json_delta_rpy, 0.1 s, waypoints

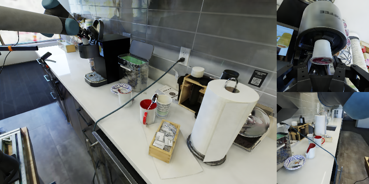R 628 438 339, 64 30 -71, -42 91 0, 46. Camera 228 -579 545, 57 63 -54, 75 -66 2

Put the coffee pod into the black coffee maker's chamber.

{"arm": {"position": {"x": -0.1, "y": -0.1, "z": -8.1}, "rotation": {"roll": -0.3, "pitch": -0.2, "yaw": 0.2}, "grip": 0.08}}
